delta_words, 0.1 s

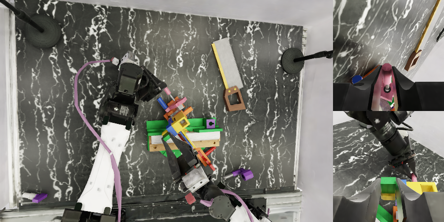R 99 528 -118, -63 0 78, 77 -19 61, 21. L 99 658 46, 57 70 43, 55 -71 43, 13. Camera 723, 18 98 -7, 98 -18 0

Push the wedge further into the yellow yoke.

R left 12 down 8 near 9 tipaway 4 cw 1 tipright 5 close 7 L right 0 tipaway 0 close 13
